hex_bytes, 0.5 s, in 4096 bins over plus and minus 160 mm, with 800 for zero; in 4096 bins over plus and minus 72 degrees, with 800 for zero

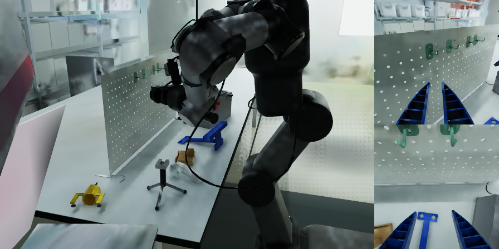R -30 310 1412, -51 85 14, 28 2 96, 55. L -117 277 1150, -55 1 84, 84 0 55, 18. Camera 575, 0 34 94, 100 0 0

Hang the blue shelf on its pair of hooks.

226670B957D452B8BD752800800800800800800D16
